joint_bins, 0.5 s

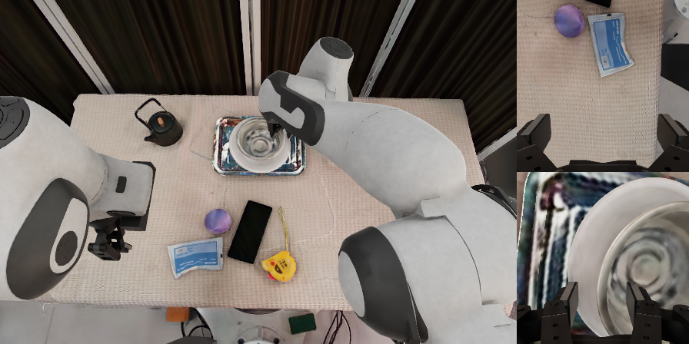R joints 17 43 -1 -90 22 132 123, 660 -13 59, -6 25 -97, -23 94 26, 40. L joints 0 -40 1 -153 0 112 44, 330 254 311, -1 -1 -100, -100 -3 1, 85. Camera 206 21 881, 37 3 -93, 7 -100 0

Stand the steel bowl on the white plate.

125 106 124 130 124 103 130 121 128 128 128 128 128 128 128 255
